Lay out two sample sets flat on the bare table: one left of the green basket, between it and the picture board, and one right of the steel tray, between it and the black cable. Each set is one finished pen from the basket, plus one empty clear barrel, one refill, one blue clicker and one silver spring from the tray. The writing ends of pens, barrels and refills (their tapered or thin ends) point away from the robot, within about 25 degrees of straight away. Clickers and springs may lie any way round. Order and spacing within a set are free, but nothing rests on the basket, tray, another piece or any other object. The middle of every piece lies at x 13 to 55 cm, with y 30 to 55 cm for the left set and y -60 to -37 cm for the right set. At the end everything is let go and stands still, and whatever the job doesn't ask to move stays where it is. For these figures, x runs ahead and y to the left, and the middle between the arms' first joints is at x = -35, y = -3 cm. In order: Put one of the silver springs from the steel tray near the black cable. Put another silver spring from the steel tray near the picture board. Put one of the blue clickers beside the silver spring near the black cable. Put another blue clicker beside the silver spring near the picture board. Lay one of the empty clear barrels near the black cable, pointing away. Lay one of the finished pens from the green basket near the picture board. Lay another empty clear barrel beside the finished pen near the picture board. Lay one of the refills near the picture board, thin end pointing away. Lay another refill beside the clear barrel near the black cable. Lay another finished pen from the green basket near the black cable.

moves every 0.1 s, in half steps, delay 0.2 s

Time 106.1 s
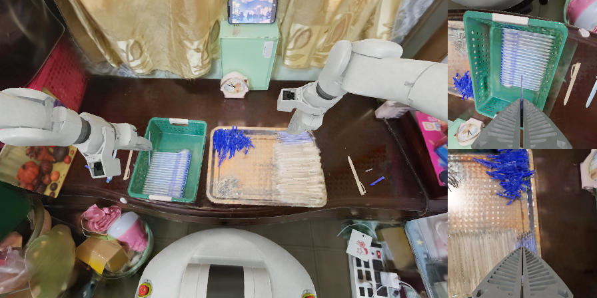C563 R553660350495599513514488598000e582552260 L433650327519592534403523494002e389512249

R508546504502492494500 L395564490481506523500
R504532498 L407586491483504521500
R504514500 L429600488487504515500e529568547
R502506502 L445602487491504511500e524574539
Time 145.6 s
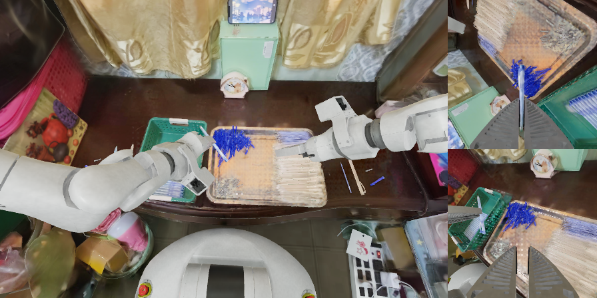C563 R534640320446581525581542540022e613553229 L489644328533570563430563467007e412515265

R422508502507492512500 L568486494524532495500
R434526508504496508500 L552498503516522497500
R450536509 L534506508508512500500e527514513
R462540510 L522512507
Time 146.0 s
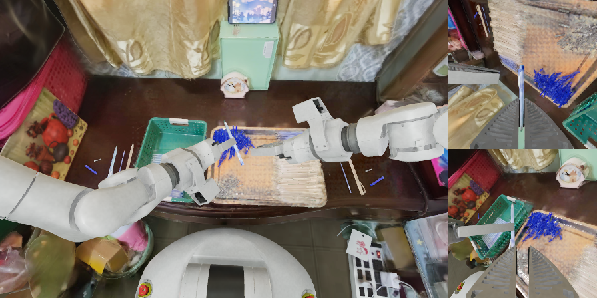C563 R516638320436573525574548548022e612556230 L503640327552555565428569499007e416518268

R476534507e485506521 L514510499
R484524503e489502517 L510504495
R490502507 L506502496
R494496504 L506502496
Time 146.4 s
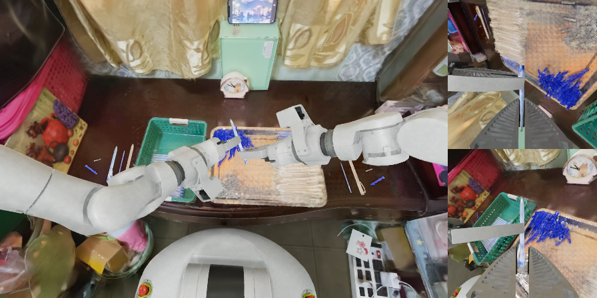C563 R510645321436573525573548548022e609558234 L506641328554554565427569503007e420520269

R498498502500500500495 L506500496
R498498502500500500495 L506500496
R500500502500500500494 L506500496
R500500500498500500494 L504500498
